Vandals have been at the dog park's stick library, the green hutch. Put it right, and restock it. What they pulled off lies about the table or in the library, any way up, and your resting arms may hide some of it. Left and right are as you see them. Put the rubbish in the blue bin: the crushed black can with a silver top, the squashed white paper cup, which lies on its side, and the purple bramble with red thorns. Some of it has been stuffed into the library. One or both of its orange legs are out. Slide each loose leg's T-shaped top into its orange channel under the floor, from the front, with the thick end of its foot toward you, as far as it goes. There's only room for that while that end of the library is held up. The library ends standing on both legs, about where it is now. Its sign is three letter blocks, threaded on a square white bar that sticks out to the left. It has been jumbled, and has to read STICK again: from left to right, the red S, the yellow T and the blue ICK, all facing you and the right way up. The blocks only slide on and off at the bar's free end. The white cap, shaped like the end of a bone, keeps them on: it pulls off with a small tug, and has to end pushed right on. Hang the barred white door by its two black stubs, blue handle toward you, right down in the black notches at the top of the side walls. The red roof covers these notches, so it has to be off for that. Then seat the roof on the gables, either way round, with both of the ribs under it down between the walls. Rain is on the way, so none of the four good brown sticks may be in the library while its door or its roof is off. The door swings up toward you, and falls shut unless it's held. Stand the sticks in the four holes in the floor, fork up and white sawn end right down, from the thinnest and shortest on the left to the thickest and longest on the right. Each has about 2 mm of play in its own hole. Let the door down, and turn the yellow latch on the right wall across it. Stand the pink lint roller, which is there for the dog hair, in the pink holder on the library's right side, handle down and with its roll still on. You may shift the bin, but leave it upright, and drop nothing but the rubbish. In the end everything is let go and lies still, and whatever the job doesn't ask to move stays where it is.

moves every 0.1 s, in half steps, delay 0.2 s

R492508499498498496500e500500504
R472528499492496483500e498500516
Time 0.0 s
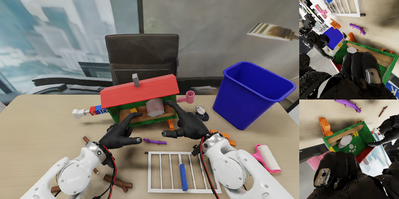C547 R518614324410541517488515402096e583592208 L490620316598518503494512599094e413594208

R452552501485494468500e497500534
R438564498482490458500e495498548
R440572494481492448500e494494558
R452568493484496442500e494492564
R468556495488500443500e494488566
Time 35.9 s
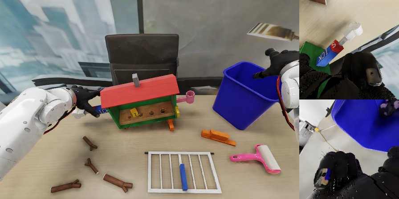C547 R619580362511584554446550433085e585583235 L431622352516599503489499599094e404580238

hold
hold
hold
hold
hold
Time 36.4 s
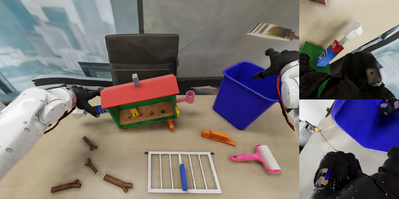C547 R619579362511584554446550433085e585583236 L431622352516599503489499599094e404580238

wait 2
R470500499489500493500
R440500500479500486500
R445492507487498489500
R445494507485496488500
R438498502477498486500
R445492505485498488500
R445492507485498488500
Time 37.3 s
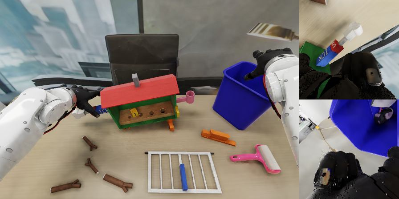C547 R607581362522590537451543424085e583582240 L431622352516599503489499599094e404580238

R437498504479498486500
R445494507487496491500
R453494503487498489500
R454498501481500486500
R445498505483498488500
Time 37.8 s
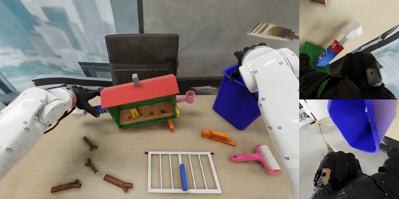C547 R595580362532592524455537419085e579580246 L431622352516599503489499599094e404580238

R468496503492498495500
R476498502492498495500
R476498500491500493500
R472496503492500495500
R478498502492500495500
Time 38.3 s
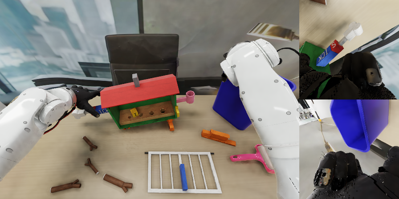C547 R586580363538591515459532415085e575577251 L431622352516599503489499599094e404580238

R484498502494500495500
R484498502494498495500
R484500500494500497500
R484500500494500497500
R488498501
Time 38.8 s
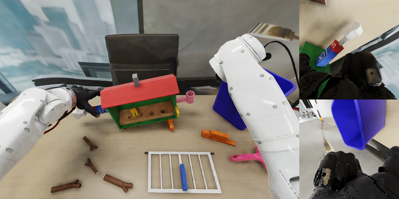C547 R581580363541590510460528413085e572576254 L431622352516599503489499599094e404580238

R494498499
hold
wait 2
R491540487490500495500e495510491
R473634451472502483500e483536470
R450736399453502471500e469562443
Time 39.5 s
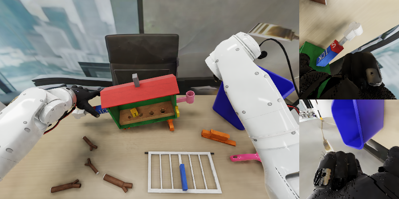C547 R579581363543590508460527412085e570578253 L431622352516599503489499599094e404580238

R434778353443498464500e463574422
R456670399464496478500e477544448
R463630406472494483500e480534454
R476596419480498482500e484526462
R478574442483498490500e489518473
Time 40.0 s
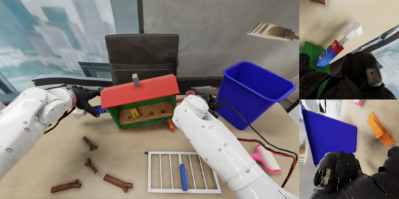C547 R569627339563575480464506407085e564588242 L431622352516599503489499599094e404580238

R495516487
hold
hold
hold
R500510502500500502460
R500522502500500502460
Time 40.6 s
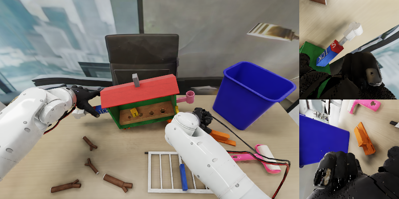C547 R566636331567570475465500406085e562590239 L431622352516599503489499599094e404580238

R502528502500500500481
R500528502
R498536502
R498542502
R500532500500500500485
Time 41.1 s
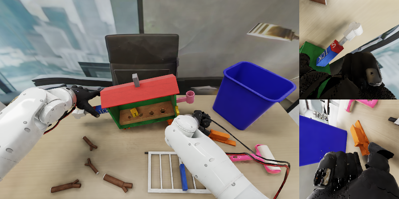C547 R566643332566571476465500406043e561590239 L431622352516599503489499599094e404580238

R500520500500500500485
R500508500500498500469
R498502500500498500474
R498500500500500500488
R500502500498500500489
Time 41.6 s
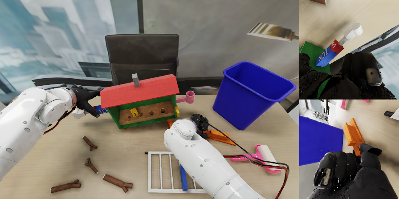C547 R566648332566571476465501406015e560590240 L431622352516599503489499599094e404580238

R500502500498500500489
R500478500
R500456500
R500444502
R502446500
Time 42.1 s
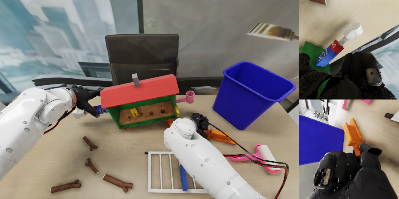C547 R566643332566571475465500406015e560590239 L431622352516599503489499599094e404580238

R502470500
R502492498
R502502496
hold
hold
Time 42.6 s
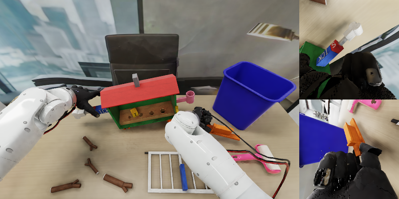C547 R566636332566571476465500406015e562590239 L431622352516599503489499599094e404580238

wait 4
L510502503500500500460
L518504504500500500460
L528512505500500500486
L533518507
L542526506
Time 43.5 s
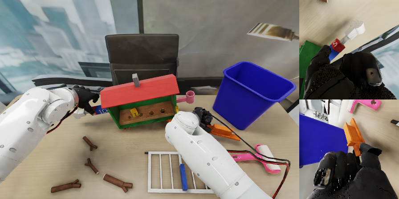C547 R566637332566571475465500406015e562590239 L434623353516599503489499599052e406581239

L544528504
L532522501500500500486
L518512502500500500486
L506504503500500500460
L502500502500500500463
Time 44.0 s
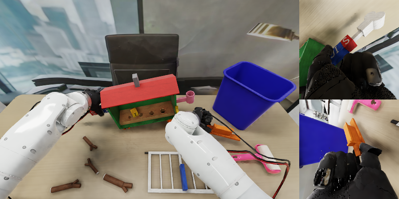C547 R566637332566571475465500406015e562590239 L442628353516599503489499599040e410583241

L500500500500500500478
L500500500500500500478
L500500500500500500478
L508484501499500506490
L514470501499500510490
L520456506501502512490
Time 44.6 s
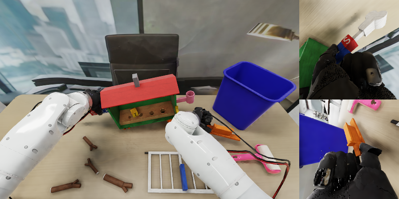C547 R566637332566571475465500406015e562590239 L442628353514599501488500599027e411582242

L521452508503502512490
L521452508503502512490
L522454506501502510490
L521452508501502512490
L519452508503500512490
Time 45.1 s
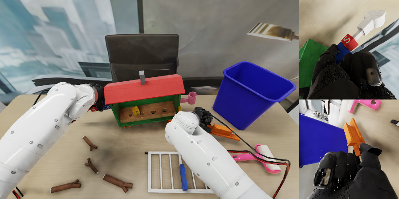C547 R566637332566571475465500406015e562590239 L446619353503600500489501599027e412581246

L513468507503500506490
L508484505
L504494502
L504494502
L504492504
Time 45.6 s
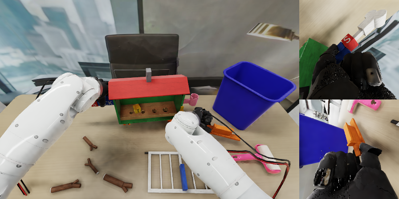C547 R566637332566571475465500406015e562590239 L448614354497600500489500599027e414579249

L504492504
L502494502
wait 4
R480496478
R462492454
R447494447
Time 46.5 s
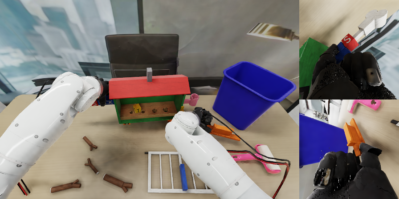C547 R566636330566571474464500407015e562591238 L449613354497600501489499599027e414579249

R463496466
R456500476502484502490
R442498472502472500490e501520452
R454502475500478500490e494516459
R454506477500476502490
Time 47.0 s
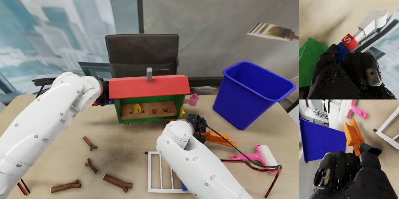C547 R555635321569570482474501403015e563594231 L449613354497600501489499599027e414579249

R446502481502466502490
R432504473500460502490
R430504473500460500490
R428504477502460500490
R428506479502460500490
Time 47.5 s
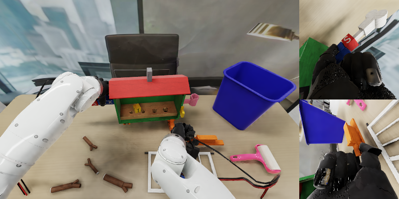C547 R540636315570571502502500400015e566596222 L449613354497600501489499599027e414579249

R455504486500476500490
R455504486500476500490
R437504486502468502490
R451504487500476502490
R453504489500476500490
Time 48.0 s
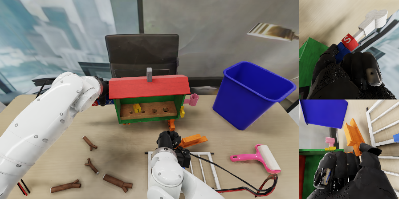C547 R526637311566572522530501405015e570596219 L449613354497600501489499599027e414579249

R437504490502468500490
R451502491502476500490
R452500493500474500490
R438502494502466500490
R454500496502476500490
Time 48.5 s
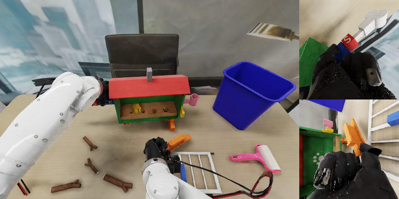C547 R513639309560572536551501414015e573595219 L449613354497600501489499599027e414579249

R454504497502476500490
R438506498502466502490
R430508495500460500490
R436506500502460498490
R439506504502460500490
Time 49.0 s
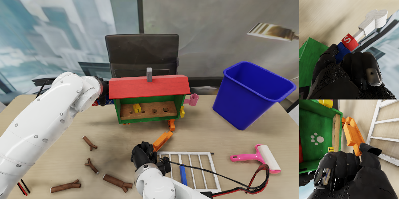C547 R498641307546572551574502432015e574593224 L449613354497600501489499599027e414579249

R443508506502460500490
R449506511502462500490
R453506511502462500490
R460506516504462498490
R468506519504464498490
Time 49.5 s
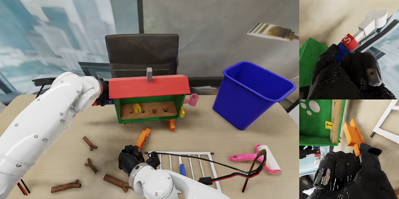C547 R483643307524573565593503463015e576589232 L449613354497600501489499599027e414579249

R481502514502478500490
R486500515502480500490
R483502512502476500490
R490502519502478500490
R493500513502486500490
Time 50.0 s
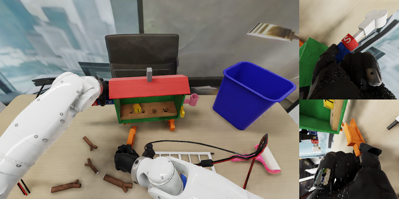C547 R477645310507572569599503487015e577585239 L449613354497600501489499599027e414579249

R497500514502486498490
R493502511502480500490
R494500520502480500490
R496502518502480500490
R497498512502488500490
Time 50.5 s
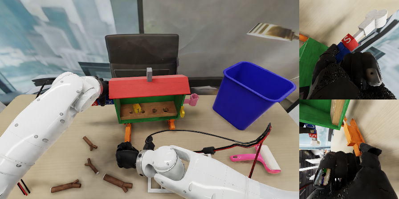C547 R476646313496572569600503503015e576582244 L449613354497600501489499599027e414579249

R497498506
R494498499
R496498498
R496498500
R496498500
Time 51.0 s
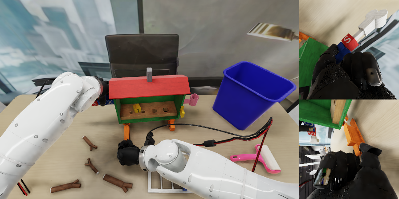C547 R475646315492571570600503508015e576581247 L449613354497600501489499599027e414579249

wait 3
R500500504502502500490
R499502508
R501504510500504500490
R501504510
R501502512
R499500514
R499500512
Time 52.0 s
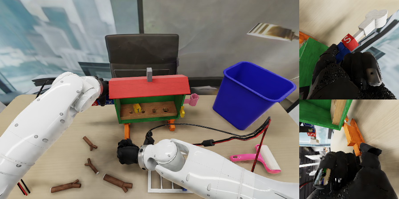C547 R475647316493571570600503507015e575581247 L449613354497600501489499599027e414579249

R499502506
R502502504
R502500502
R502496502
R502492504
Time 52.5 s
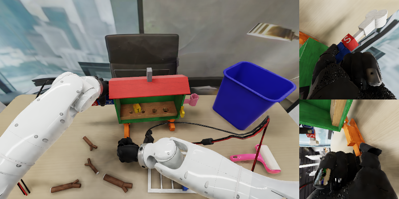C547 R475647318493571570600503507015e574581248 L449613354497600501489499599027e414579249

R502494504
R502498504
R501500508
R501500512
R498498516
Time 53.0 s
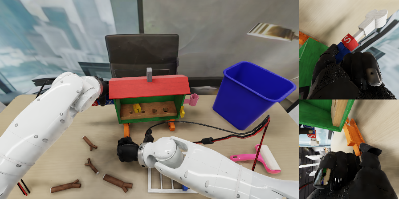C547 R475647318493571570600503507015e573580248 L449613354497600501489499599026e414579249

R498498518
R500496516
R500496516
R500496516
R499496514
